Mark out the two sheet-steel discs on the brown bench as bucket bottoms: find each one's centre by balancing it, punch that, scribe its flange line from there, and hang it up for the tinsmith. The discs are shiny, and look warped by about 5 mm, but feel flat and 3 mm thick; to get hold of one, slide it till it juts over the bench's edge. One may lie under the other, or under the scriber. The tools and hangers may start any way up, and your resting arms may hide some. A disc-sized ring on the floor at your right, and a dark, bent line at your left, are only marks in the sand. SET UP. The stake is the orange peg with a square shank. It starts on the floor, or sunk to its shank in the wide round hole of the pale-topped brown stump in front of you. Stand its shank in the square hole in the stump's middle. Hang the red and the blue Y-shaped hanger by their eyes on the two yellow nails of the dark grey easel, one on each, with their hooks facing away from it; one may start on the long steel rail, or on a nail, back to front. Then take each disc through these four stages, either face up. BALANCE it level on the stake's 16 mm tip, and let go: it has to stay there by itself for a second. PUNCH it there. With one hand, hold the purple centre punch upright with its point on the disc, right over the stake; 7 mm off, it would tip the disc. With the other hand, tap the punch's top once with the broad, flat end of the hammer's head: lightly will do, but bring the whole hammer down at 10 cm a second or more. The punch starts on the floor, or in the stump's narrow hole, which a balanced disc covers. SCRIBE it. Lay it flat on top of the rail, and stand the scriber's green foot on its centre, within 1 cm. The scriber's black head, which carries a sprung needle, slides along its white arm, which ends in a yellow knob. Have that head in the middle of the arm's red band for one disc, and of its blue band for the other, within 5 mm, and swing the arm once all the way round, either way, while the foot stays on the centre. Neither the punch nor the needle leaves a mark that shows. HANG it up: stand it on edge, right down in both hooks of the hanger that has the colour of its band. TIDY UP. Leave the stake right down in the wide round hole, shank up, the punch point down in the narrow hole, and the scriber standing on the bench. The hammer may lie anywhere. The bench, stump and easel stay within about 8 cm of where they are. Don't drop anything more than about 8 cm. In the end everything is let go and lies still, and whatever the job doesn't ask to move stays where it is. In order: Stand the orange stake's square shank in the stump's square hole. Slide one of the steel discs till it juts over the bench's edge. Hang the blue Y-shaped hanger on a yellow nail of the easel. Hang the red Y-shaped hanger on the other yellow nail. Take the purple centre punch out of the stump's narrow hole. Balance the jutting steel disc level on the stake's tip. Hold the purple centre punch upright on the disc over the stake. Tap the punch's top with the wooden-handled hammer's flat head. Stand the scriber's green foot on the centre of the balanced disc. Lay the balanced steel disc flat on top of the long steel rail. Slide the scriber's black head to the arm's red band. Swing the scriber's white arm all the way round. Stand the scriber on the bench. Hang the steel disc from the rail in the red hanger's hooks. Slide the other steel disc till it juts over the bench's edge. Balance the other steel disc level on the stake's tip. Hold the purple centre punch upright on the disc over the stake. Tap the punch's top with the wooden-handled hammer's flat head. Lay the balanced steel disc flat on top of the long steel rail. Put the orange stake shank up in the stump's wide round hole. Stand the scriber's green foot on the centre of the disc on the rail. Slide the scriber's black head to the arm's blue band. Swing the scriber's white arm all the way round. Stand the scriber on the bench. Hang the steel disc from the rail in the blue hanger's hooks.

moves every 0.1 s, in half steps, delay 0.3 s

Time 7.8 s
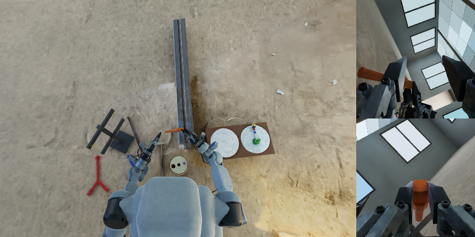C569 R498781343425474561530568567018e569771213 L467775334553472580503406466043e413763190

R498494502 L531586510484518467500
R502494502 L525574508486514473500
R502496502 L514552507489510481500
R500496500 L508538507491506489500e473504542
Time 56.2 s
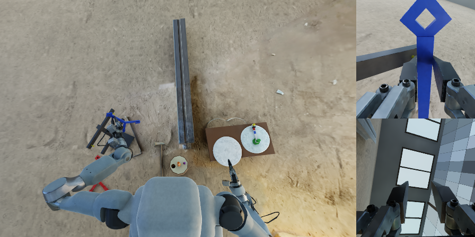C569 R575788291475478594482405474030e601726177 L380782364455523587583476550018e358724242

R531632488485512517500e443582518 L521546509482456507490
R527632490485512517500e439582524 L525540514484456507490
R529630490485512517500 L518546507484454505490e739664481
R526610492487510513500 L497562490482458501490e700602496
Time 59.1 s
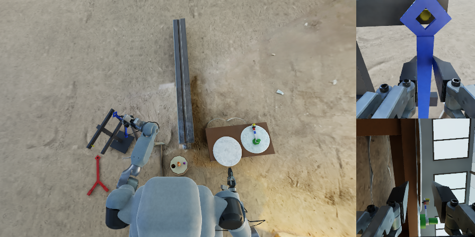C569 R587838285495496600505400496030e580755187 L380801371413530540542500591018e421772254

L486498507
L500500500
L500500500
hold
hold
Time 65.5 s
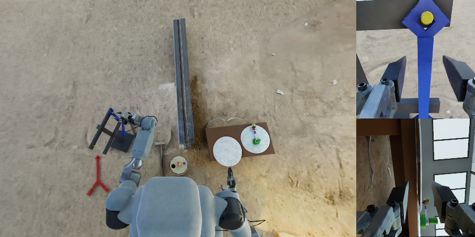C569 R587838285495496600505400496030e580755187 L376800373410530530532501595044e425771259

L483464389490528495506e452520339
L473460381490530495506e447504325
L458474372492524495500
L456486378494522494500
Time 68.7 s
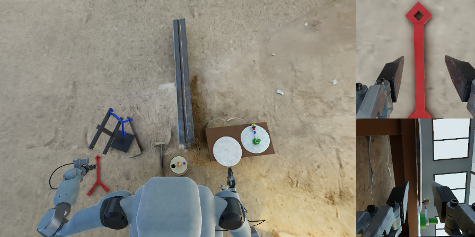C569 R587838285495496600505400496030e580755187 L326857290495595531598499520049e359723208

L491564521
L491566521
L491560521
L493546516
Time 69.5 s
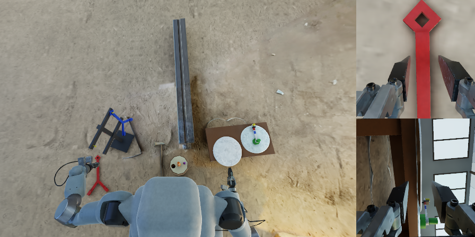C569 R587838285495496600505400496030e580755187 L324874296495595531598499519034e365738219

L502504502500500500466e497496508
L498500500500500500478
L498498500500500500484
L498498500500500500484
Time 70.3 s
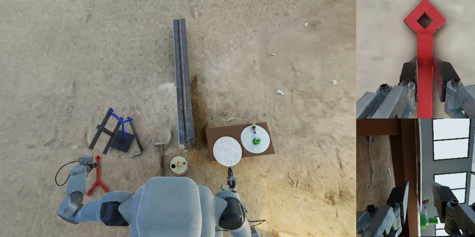C569 R587838285495496600505400496030e580755187 L324876297495595531598499520017e365739222

hold
L502488498
L502476494
L503448490502500504490
L507428488504498506490
L526424496515492513490
L541430508523484519490
L561436510527480520490
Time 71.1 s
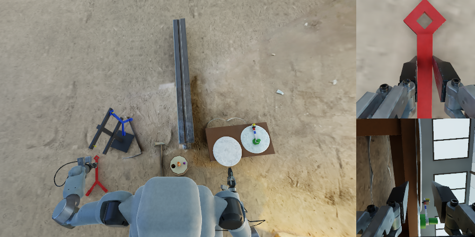C569 R587838285495496600505400496030e580755187 L323867295492594532598501522017e363733214

L559434514532480524490
L559430518534478526490
L557432516534478524490
L555432521534478524490
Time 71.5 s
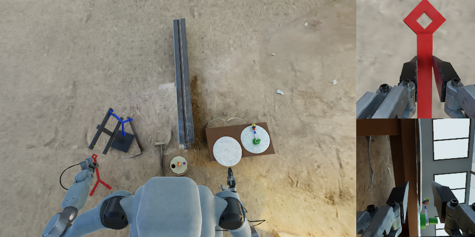C569 R587838285495496600505400496030e580755187 L329853298470583547592512537017e365728199

L551432519532476526490
L555436519532476524490
L558436522533478522490
L551434521534478524490
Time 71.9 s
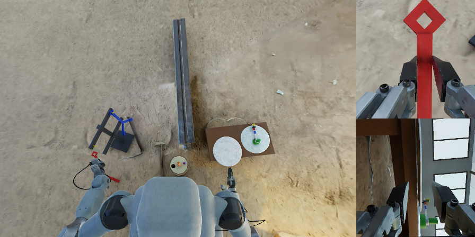C569 R587838285495496600505400496030e580755187 L337839300446562557581520555017e376735188

L551436519534476524490
L551438519534476524490
L549440519532476524490
L545442515532476526490
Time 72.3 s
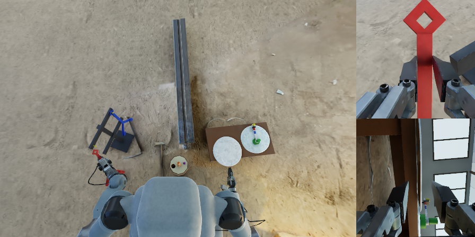C569 R587838285495496600505400496030e580755187 L347825304427536558567519572017e390748186

L545442517532476526490
L545446515532474524490e600566554
L543442515532474524490e604560562
L525456512527478520490
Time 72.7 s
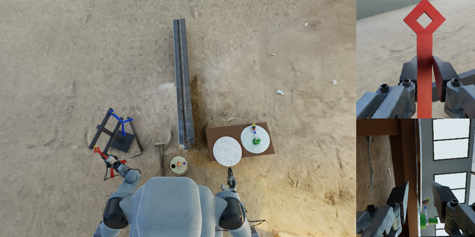C569 R587838285495496600505400496030e580755187 L356811307413506550550512586017e407761192

L509464513521482517490
L487484511511488509490
L475500512504496504490e523510521
L474504506e520506507
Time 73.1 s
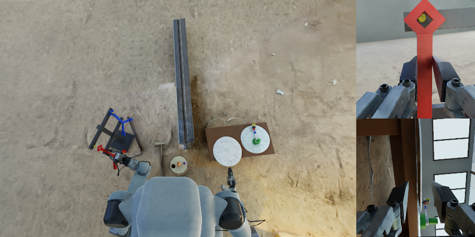C569 R587838285495496600505400496030e580755187 L362800310408484536536501593017e421771202

L482504499
L490500501
L494500498
L496500498
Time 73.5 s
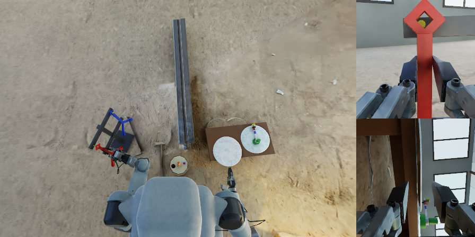C569 R587838285495496600505400496030e580755187 L359800312408481534535500594017e424772206

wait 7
L496502502502504500490
L492502502504508500490
L494502500
L500504496
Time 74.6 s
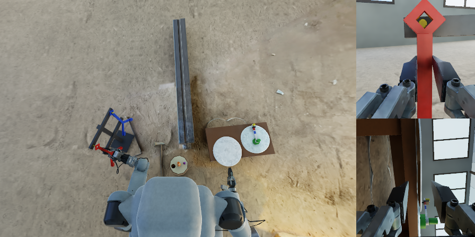C569 R587838285495496600505400496030e580755187 L358800312408481534535499594017e424772206

L496504500
L492504502
L492504502
L490502503
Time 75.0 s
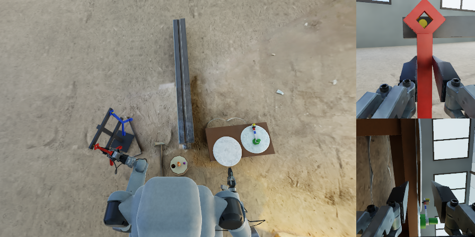C569 R587838285495496600505400496030e580755187 L357800313409481536537498593017e422772206

L488502505
L490500503e506502504
L490500505e506502504
L490504503
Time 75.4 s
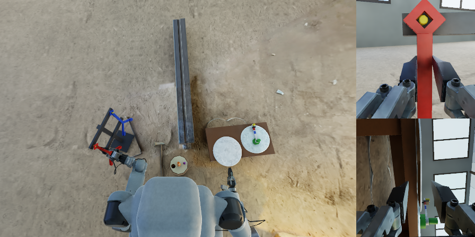C569 R587838285495496600505400496030e580755187 L355801313409481536537498593017e421772206

L492504502
L496500500
hold
hold
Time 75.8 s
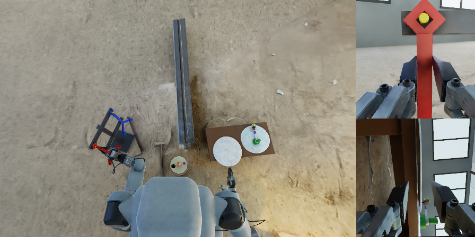C569 R587838285495496600505400496030e580755187 L353801314409481536537498593017e422772207

hold
L500506500
L500510500
L500508500
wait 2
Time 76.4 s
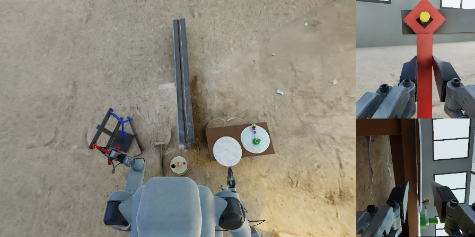C569 R587838285495496600505400496030e580755187 L353802314409481536537498593017e421772207

hold
L502502500500500498529
L502502500500500500529
L502500500500500500524
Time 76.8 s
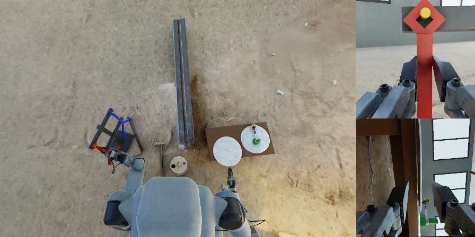C569 R587838285495496600505400496030e580755187 L352802314409481536537498593017e421772208

L500502500500500500508
hold
hold
hold
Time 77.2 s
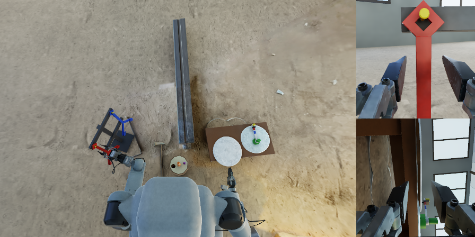C569 R587838285495496600505400496030e580755187 L353802314409481537538498593044e422772208

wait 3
L512502495
L525504490
L553508481498502498500
L570510472498504496500
L574496473493516488500
L565476480491528481500
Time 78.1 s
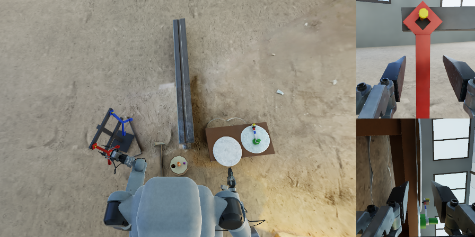C569 R587838285495496600505400496030e580755187 L357803313409481536537498593045e423772204

L557452482488536475500
L555442487486540473500
L555434489488542473487e386400405
L555436489488542473487e377388421
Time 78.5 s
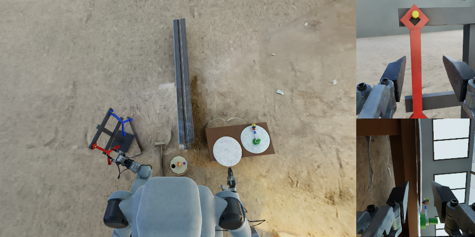C569 R587838285495496600505400496030e580755187 L370801309415496552552499586045e420764190

L564442500484544473491
L568452502482542473500
L569460512482542475500
L573472519480540475500
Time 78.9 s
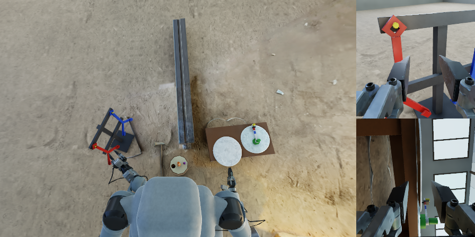C569 R587838285495496600505400496030e580755187 L382792307435519573574494568033e401745175

L580484529479540477500
L585490539477540477500
L591502548475538480500
L596508558475538482500e460524565
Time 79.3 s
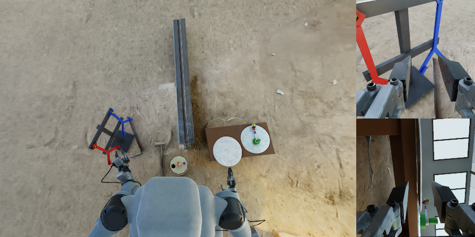C569 R587838285495496600505400496030e580755187 L397789311463542583588487546033e384730174

L598514566475540482500e469548580
L597514570475538482500
L593516570475536484500
L594520566475536484500
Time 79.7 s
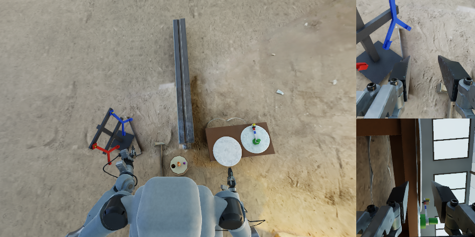C569 R587838285495496600505400496030e580755187 L418795319494564577595480524033e374731187

L593526552473536488500e475538640
L593528540474534494500e483530643
L593532516474532502500
L598534500472532504500
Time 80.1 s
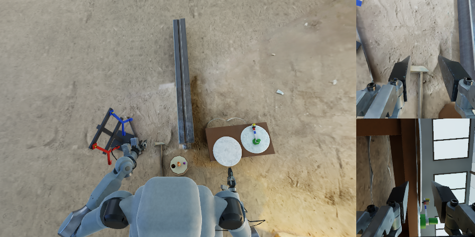C569 R587838285495496600505400496030e580755187 L438800330522577560595470504033e371742209

L605534479471530510500e500494654
L592536468473530518500e510486660
L601538444473530524500
L602542432474528528500
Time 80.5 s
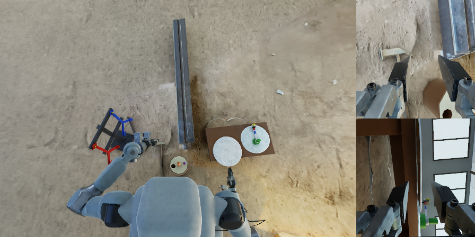C569 R587838285495496600505400496030e580755187 L456807329531587539595470492033e372747233

L611540423474530526500e600532624
L603540423474530528500e601502640
L598540428474528530500
L592540430476528530500
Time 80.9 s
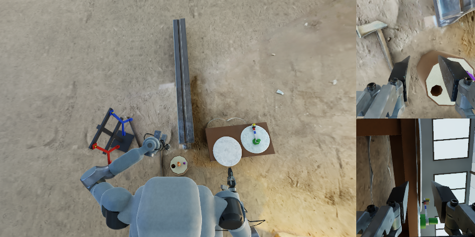C569 R587838285495496600505400496030e580755187 L476815317521597515596483478033e382750261

L571536448482524527500e617434635
L554532461485518523500e612446595
L533524478491512517500
L521516489495508510500
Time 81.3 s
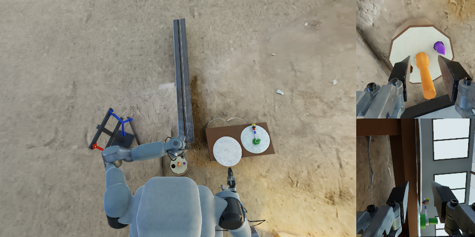C569 R587838285495496600505400496030e580755187 L497822300504600492592494462033e404746289

L506508496498502506500e523480521
L502504500e509480517
L496502504
hold
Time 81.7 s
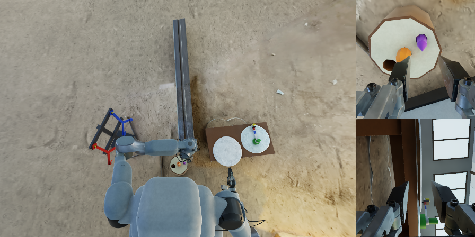C569 R587838285495496600505400496030e580755187 L504825294493599486590500455033e419740300

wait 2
L500508500
L500518500
L498538496e507482514
L498554492e513480515
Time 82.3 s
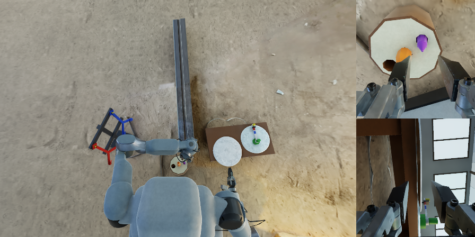C569 R587838285495496600505400496030e580755187 L503826295493599487590501456033e420737302

L490552501
L490546499
L496536492e511488509
L497530490e513480515
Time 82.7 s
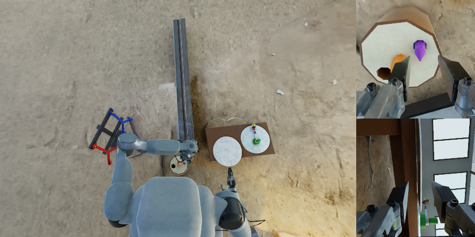C569 R587838285495496600505400496030e580755187 L504833294493599486590500455033e421735303

L494518502
L494512502
L498506500500502500467
L500504498500502500467e504492506
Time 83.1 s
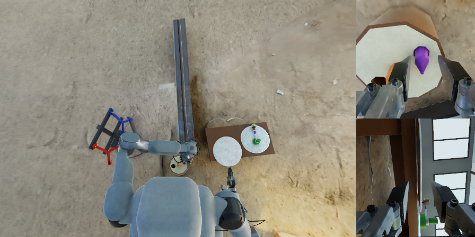C569 R587838285495496600505400496030e580755187 L503840293493599486590501455033e423734305

L500502498500500500478e504492506
L500502498500500500485
L498502498500500500485
L498502498500500500485
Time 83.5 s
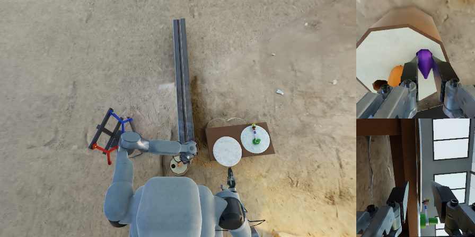C569 R587838285495496600505400496030e580755187 L503841293493599487589501455016e424733305

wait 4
R500500504 L498490498
R499500510 L498480498
R497498524 L500452500
R498496536 L500432500
R499492542 L502418502
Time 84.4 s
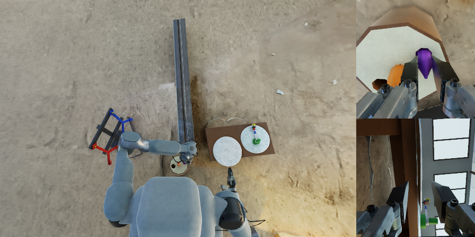C569 R587838286495497600505400497030e580755187 L503840293493599487589501455016e423732306

R501492542 L502416502e492444525
R500494536 L504418508e496440526
R500494530e490510507 L503422514
R501494520e488508503 L502426526506502496490
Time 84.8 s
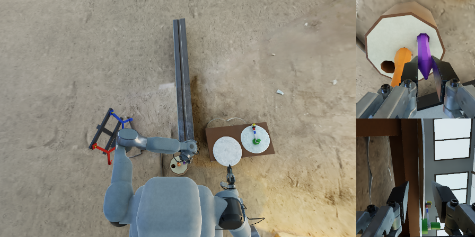C569 R587838292495497600505400497030e580756189 L503825293493599486590500456016e422725309

R501494514 L500426538509502491490
R500496508 L483412553523504481490e430426502
R498498504 L470396564536508470490e391414489
R500498504502500502470 L458386565544510467490
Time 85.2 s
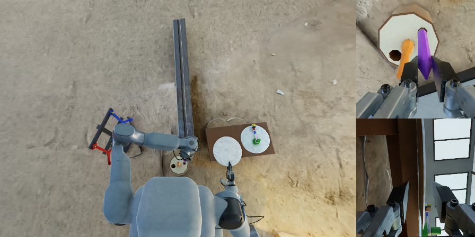C569 R587837296495496600505400497030e579757189 L502811297495599489589500455016e416714311

R500498504502500502470 L461386553542510465490
R500500502500500500480 L465386550542510465490
L461390555542510465490
L463406550542510465490
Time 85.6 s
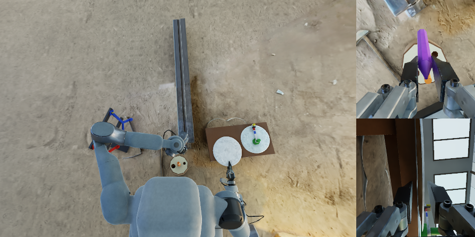C569 R587837297495496600506400496003e579757190 L496791312517597517586494450016e394702304

L459422553540508467490
Re488504497 L463448542534508470490
Re488504495 L463466542532506472490
R504498500 L462486540530504474490
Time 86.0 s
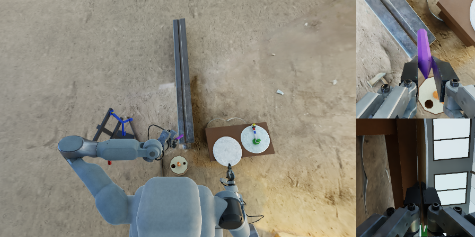C569 R587837297495496600505400496003e578758190 L489771326542580544580490441016e369697284

L462498540529504476490
L459514545529504476490
L457524549530504474490
L453542549530502474490
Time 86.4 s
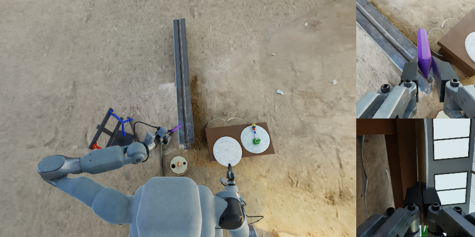C569 R587837297495496600506400496003e577758189 L483764336559556559575491434016e356698264

L451552551528502474490
L453558551529504476490
L455556553531504478490
L455556553531502478490
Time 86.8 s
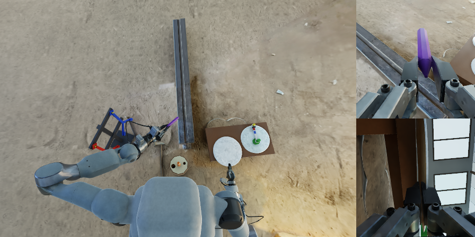C569 R587837297495496600505400496003e577758189 L477766346570526566570492429016e355702258

L455556553531502478490e535596520
Re488504499 L461550545525502482490e534632462
Re488504497 L461540545521500485490
L466522536515496487490
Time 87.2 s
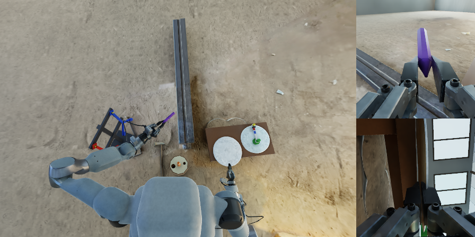C569 R587837297495496600506400496003e577758189 L471772354575500566566496425016e359712263

L466518530509494489490e537588446
L477510517504496496490
L487502511
L494498504
